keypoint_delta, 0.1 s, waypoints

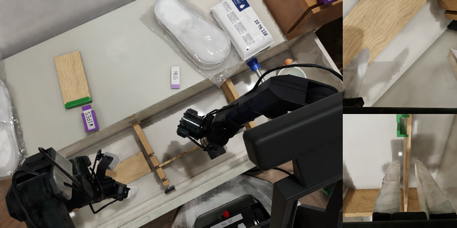R 108 846 74, -3 100 0, 46 2 -89, 19. L -154 878 -59, 43 90 8, 88 -40 -24, 97. Camera 762, 0 98 19, 100 0 0

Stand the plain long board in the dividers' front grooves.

R501503501503499503507499495 L465508490489512476491496524
